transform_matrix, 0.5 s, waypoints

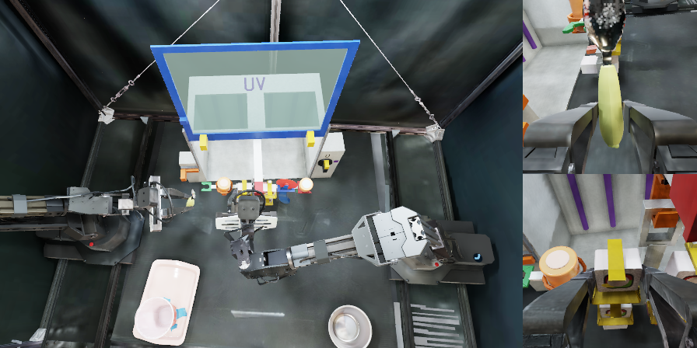R 94 51 198, 94 12 -31, 10 -99 -8, 37. L 77 214 125, 20 -91 -37, -98 -16 -12, 20. Camera -192 -4 1000, 39 2 -92, 6 -100 1
right matrix: 0.318 0.096 0.943 0.094 -0.048 -0.992 0.117 0.051 0.947 -0.083 -0.310 0.198; gripper: 0.037
left matrix: -0.047 -0.979 0.199 0.077 -0.391 -0.165 -0.906 0.214 0.919 -0.120 -0.375 0.125; gripper: 0.020

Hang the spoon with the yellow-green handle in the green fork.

right matrix: 0.317 0.095 0.944 0.094 -0.050 -0.992 0.117 0.051 0.947 -0.084 -0.310 0.198; gripper: 0.000
left matrix: -0.043 -0.986 0.163 0.090 -0.292 -0.144 -0.946 0.218 0.955 -0.088 -0.282 0.117; gripper: 0.009
